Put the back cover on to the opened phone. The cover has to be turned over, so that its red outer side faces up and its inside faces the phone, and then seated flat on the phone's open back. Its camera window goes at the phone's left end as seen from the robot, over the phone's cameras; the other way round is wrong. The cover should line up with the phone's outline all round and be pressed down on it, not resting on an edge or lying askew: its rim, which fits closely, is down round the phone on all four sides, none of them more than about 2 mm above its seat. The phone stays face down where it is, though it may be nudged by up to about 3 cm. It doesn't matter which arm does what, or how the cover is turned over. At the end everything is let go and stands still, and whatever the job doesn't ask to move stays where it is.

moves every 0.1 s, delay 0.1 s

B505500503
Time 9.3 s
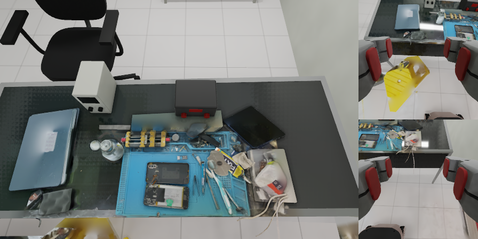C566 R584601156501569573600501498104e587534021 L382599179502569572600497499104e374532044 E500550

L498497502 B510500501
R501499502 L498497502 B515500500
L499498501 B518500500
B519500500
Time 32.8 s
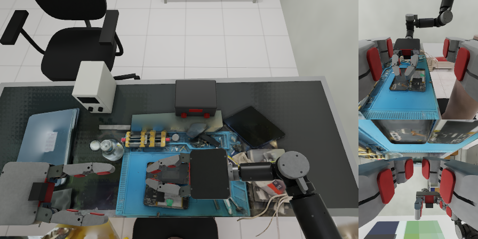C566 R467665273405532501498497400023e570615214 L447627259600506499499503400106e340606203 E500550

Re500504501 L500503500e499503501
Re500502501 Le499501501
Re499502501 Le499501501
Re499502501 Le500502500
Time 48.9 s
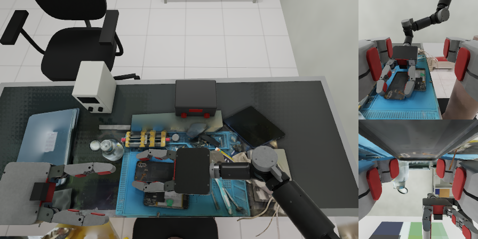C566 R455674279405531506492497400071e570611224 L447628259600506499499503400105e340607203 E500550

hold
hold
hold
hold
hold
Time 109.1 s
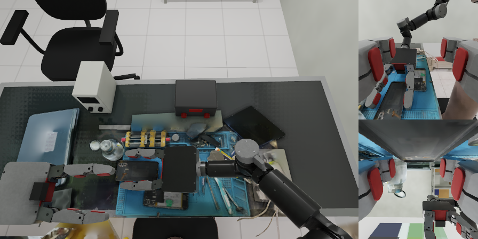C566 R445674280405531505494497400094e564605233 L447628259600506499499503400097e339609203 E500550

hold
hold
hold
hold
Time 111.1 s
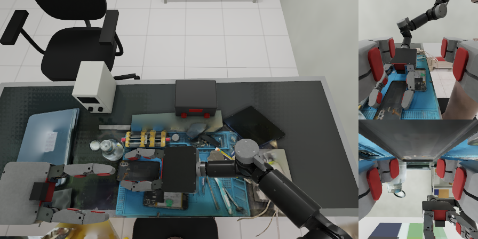C566 R445674280405531505494497400070e564605233 L447628259600506499499503400098e339609203 E500550

hold
hold
hold
hold
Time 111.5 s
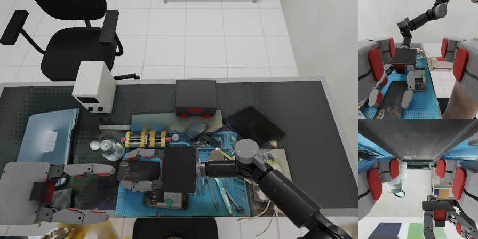C566 R445674280405531505494497400070e564605233 L447628259600506499499503400093e339609203 E500550

hold
hold
hold
hold
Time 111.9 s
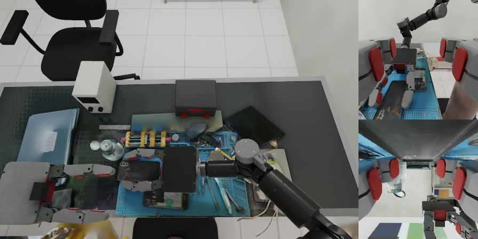C566 R445674280405531505494497400070e564605233 L447628259600506499499503400096e339609203 E500550

hold
hold
hold
hold
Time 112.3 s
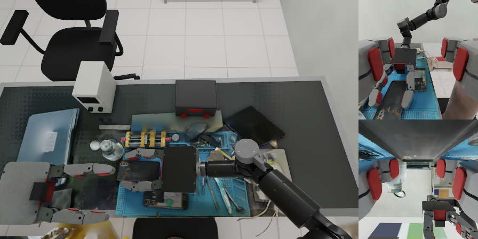C566 R445674280405531505494497400070e564605233 L447628259600506499499503400098e339609203 E500550

hold
hold
hold
hold
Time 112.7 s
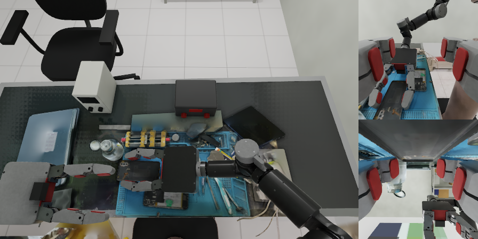C566 R445674280405531505494497400070e564605233 L447628259600506499499503400095e339609203 E500550

L500500500500500500505
hold
hold
L500501500500500500505
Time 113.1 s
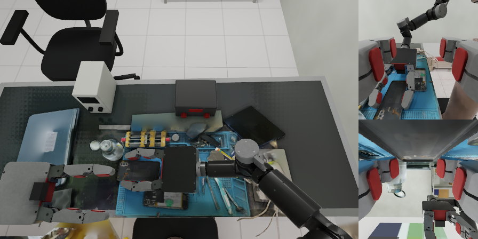C566 R445674280405531505494497400070e564605233 L447628259600506499499503400099e339609203 E500550

hold
hold
L500500500500500500506
hold
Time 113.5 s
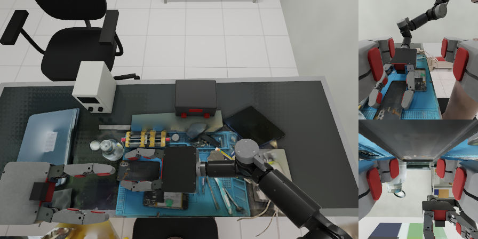C566 R445674280405531505494497400070e564605233 L447628259600506499499503400097e339609203 E500550

hold
L500500500500500500505
hold
hold
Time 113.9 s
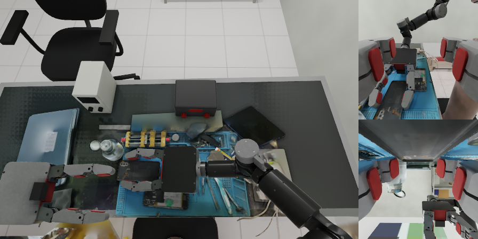C566 R445674280405531505494497400070e564605233 L447628259600506499499503400092e339609203 E500550

L500501500500500500507
hold
hold
L500500500500500500506
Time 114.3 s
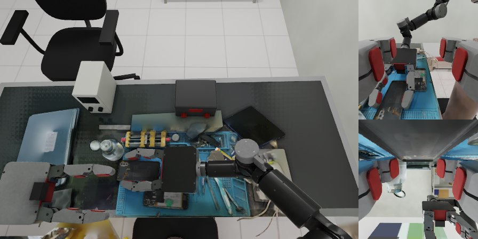C566 R445674280405531505494497400070e564605233 L447628259600506499499503400095e339609203 E500550

hold
hold
L500501500500500500505
hold
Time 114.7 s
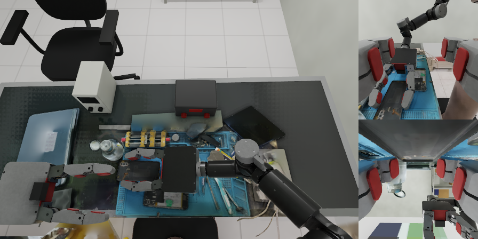C566 R445674280405531505494497400070e564605233 L447628259600506499499503400095e339609203 E500550

hold
hold
hold
hold
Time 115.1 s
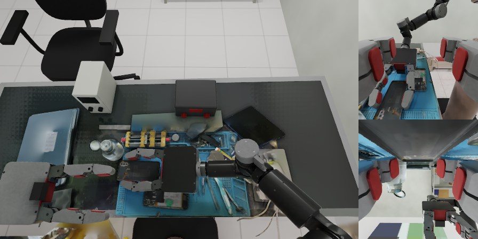C566 R445674280405531505494497400070e564605233 L447628259600506499499503400095e339609203 E500550

hold
hold
hold
hold
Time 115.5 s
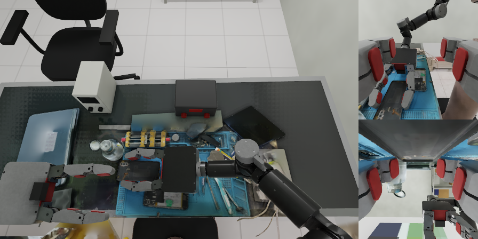C566 R445674280405531505494497400070e564605233 L447628259600506499499503400099e339609203 E500550

hold
hold
hold
hold
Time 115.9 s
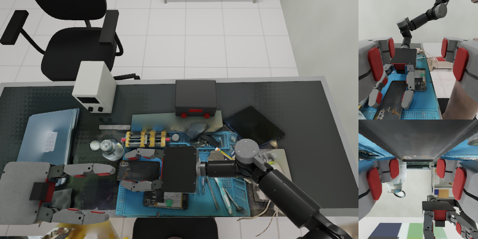C566 R445674280405531505494497400070e564605233 L447628259600506499499503400094e339609203 E500550

hold
hold
hold
hold
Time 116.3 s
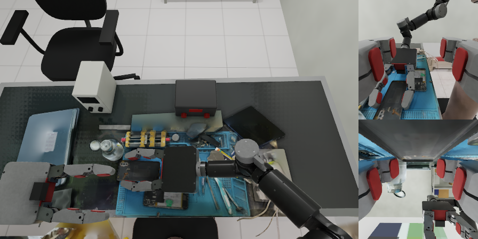C566 R445674280405531505494497400070e564605233 L447628259600506499499503400097e339609203 E500550

hold
hold
hold
hold
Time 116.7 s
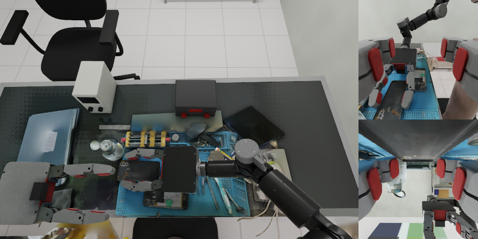C566 R445674280405531505494497400070e564605233 L447628259600506499499503400099e339609203 E500550

hold
hold
hold
hold
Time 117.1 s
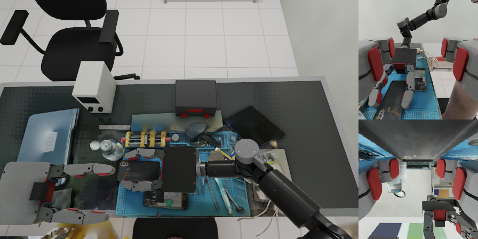C566 R445674280405531505494497400070e564605233 L447628259600506499499503400094e339609203 E500550

hold
hold
hold
hold
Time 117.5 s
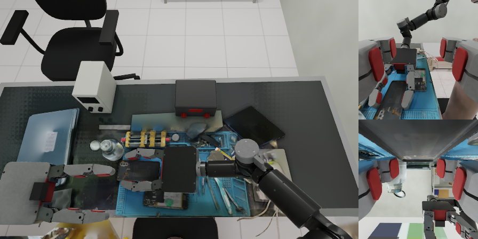C566 R445674280405531505494497400070e564605233 L447628259600506499499503400097e339609203 E500550

hold
hold
hold
hold
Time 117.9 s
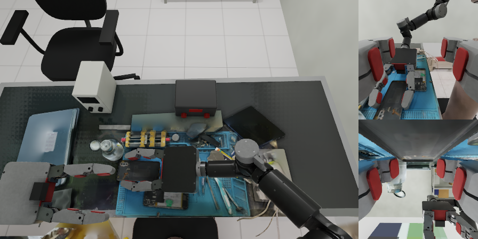C566 R445674280405531505494497400070e564605233 L447628259600506499499503400098e339609203 E500550

hold
hold
hold
hold
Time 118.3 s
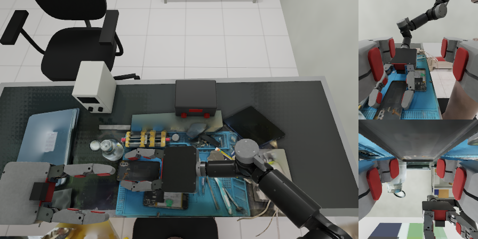C566 R445674280405531505494497400070e564605233 L447628259600506499499503400093e339609203 E500550

hold
hold
hold
L500500500500500500505
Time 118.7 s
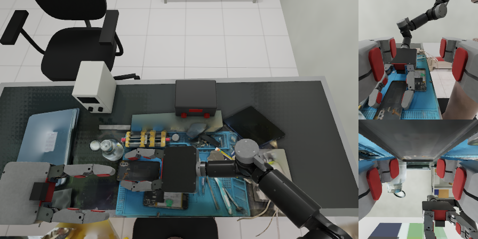C566 R445674280405531505494497400070e564605233 L447628259600506499499503400099e339609203 E500550

hold
hold
L500501500500500500507
hold
